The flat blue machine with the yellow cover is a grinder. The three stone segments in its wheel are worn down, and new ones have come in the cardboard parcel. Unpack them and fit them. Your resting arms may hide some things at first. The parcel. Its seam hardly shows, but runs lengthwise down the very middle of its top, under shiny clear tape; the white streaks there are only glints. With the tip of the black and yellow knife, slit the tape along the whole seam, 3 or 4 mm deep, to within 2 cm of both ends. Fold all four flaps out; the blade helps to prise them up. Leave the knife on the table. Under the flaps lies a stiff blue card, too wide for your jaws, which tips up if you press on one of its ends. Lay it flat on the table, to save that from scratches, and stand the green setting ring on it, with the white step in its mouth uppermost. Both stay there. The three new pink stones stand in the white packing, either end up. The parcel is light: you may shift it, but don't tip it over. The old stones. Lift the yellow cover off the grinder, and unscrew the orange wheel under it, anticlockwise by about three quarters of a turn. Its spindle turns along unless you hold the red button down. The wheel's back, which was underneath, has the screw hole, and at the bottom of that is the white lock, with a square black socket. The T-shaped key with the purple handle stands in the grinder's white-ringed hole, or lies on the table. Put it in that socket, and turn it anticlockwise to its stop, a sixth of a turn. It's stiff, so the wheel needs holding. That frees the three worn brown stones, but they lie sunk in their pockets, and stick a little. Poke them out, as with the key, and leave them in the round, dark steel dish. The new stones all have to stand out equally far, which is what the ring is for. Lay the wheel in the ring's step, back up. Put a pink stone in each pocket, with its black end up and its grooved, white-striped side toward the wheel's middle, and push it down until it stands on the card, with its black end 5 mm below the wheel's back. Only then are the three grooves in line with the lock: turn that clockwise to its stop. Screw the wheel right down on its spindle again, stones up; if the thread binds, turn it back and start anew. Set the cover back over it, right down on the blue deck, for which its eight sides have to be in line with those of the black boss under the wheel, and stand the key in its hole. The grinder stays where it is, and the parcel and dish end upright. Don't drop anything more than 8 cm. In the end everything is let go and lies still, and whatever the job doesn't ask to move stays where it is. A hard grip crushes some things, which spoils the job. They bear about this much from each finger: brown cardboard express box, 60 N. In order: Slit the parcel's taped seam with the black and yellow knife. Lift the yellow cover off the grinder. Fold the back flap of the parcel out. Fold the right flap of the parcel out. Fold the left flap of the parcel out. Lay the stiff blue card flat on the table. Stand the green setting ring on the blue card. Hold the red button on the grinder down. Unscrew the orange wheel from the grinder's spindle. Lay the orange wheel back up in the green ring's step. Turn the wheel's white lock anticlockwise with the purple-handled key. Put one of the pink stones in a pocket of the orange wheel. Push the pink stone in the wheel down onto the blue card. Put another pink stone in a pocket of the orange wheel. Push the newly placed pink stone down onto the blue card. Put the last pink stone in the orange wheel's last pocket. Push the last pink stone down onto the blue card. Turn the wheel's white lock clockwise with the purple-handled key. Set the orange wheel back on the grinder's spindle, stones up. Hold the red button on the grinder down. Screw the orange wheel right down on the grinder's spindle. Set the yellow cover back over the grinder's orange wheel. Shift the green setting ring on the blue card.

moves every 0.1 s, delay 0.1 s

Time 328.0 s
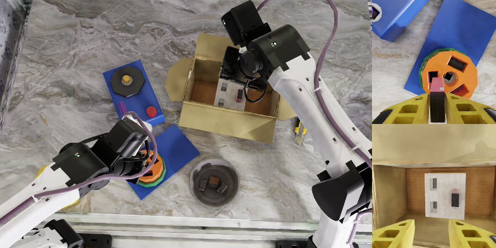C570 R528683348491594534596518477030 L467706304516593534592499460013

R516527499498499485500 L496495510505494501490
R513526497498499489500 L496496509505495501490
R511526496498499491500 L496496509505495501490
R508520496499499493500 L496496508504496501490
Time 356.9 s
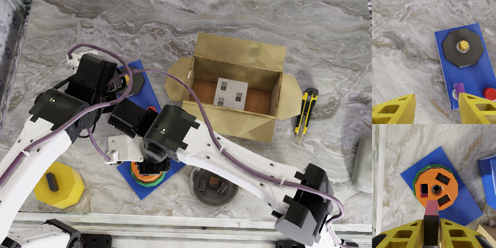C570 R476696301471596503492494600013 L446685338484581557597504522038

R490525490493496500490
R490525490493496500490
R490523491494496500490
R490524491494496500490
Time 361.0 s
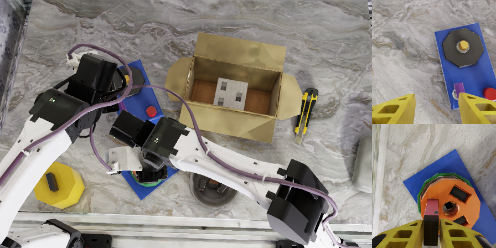C570 R473710297470595497488500599013 L446685338484581557597504522038

R502503500
R502503500
R502503500
R502502500
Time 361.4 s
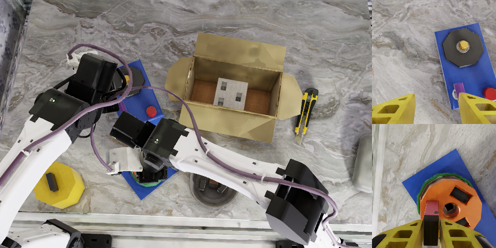C570 R473711297470595497488500599013 L446685338484581557597504522038

R503501500
R502500500
R503500500
R503500500
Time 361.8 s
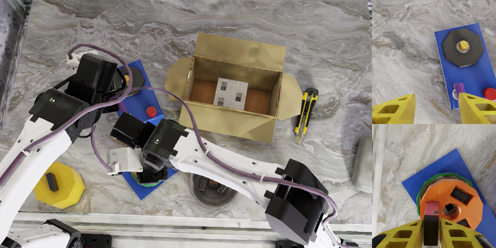C570 R473712297470595497488499599013 L446685338484581557597504522038

R502499500
R502500500
R502499500
R502500500
R502500500
R502499500
R502499500
hold
R499501501
R496503503501500501490
R495508503
R495513503
R496518503
R496522503
R496522503
R497521502
R498521502
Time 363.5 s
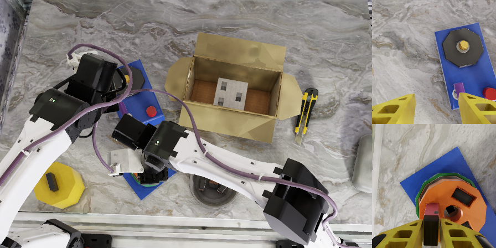C570 R473714297470595497488499599013 L446685338484581557597504522038

R499522501499500499490
R500522500
R501520500
R501520500
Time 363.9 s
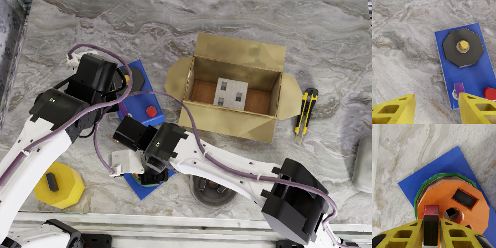C570 R473716297469595497488499599013 L446685338484581557597504522038

R501518500
R501516500
R501516500
R501516500
R501516500
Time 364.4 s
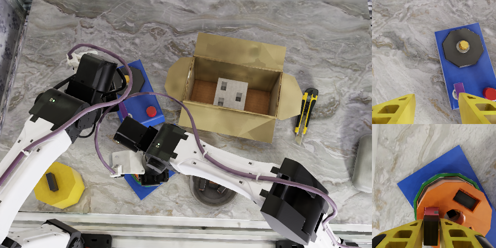C570 R473717297469595497488499599013 L446685338484581557597504522038

R500514500
R500511500
R500509500
R500506500
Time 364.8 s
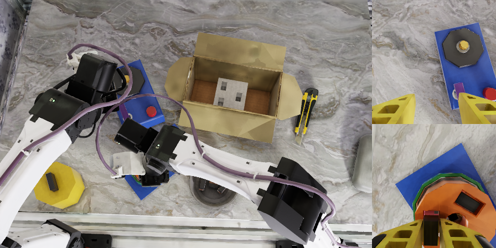C570 R473719297469595497488499599013 L446685338484581557597504522038

R500506500
R500506500
R500506500
R500506499
R500506499
R500506499
R500506500
R500506500
R500506500
R500504500
R500502500
R500502500499500499514
R500502500
R502502499499500498511
R505503497498500496500
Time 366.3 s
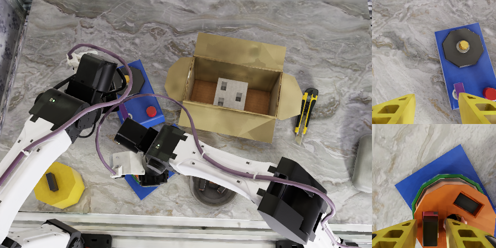C570 R473719297469595497488499599025 L446685338484581557597504522038

R506496496498500496500
R508490496498500495500
R504482498499500497500
R499474501500500499500
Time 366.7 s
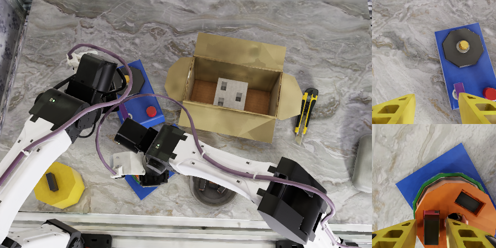C570 R474719297470595497488500599025 L446685338484581557597504522038

R497475502
R497481502
R508489495499500494500
R514491490499501489500
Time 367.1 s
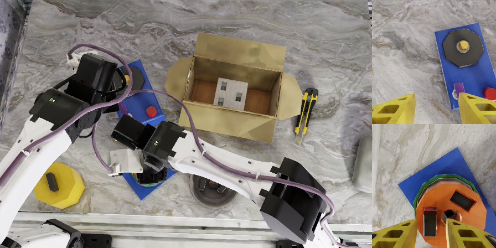C570 R473715298470595497488500599025 L446685338484581557597504522038

R516490488499501486500
R514491489499501488500
R508490492501502490500
R504490496502502493500
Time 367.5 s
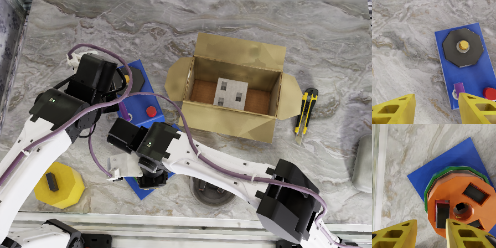C570 R475715295479598494487503599025 L446685338484581557597504522038

R499488498504503495500
R497488499504503496500
R498488499504503496500
R500490500503502497500
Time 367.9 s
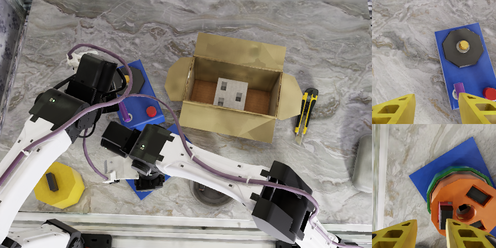C570 R474714294482598496487502599025 L446685338484581557597504522038

R503493500502502497500
R504494500501502497500
R503495500501502498500
R503495499501502498500
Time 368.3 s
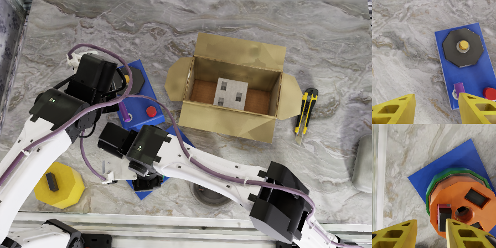C570 R474714294483599497487501599025 L446685338484581557597504522038

R503494500501502498500
R503494500501502498500
R503494500501502498500
R503494500501502498500
R503493500501502498500
R503493500
R501494499
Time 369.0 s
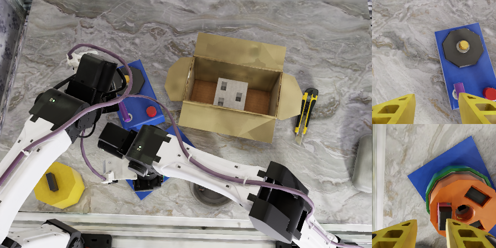C570 R474714294484599498488501599025 L446685338484581557597504522038

R501496499
R501498499
hold
hold
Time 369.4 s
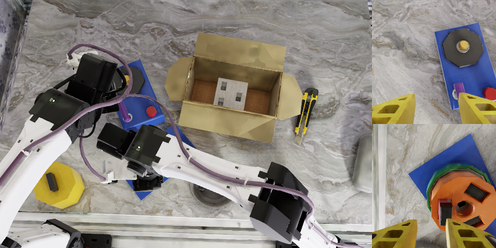C570 R475713294486599498489500599025 L446685338484581557597504522038

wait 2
R499500500
R499501499
R499503499
R498504498
R498504499
R499504499
R499504499
R499504500
R499504500
R499504500
R500504499
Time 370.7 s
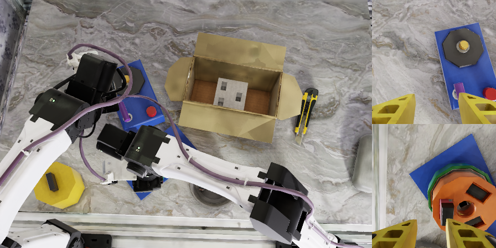C570 R475713293486599498489501599025 L446685338484581557597504522038

R499502500
R498503500
R498503501
R500505500
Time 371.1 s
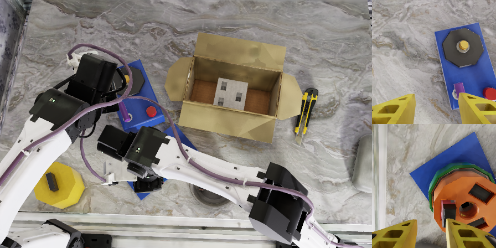C570 R475715293486599498489501599025 L446685338484581557597504522038

R502505499
R502505499
R502503499
R501501500
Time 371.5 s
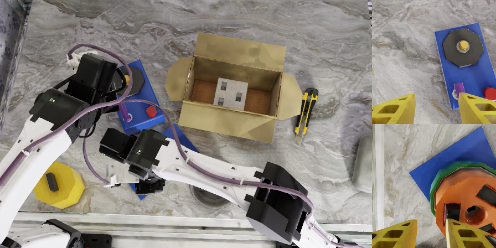C570 R476718292488599497489502599025 L446685338484581557597504522038

R500499501
R499499502
R499501502
R499504502
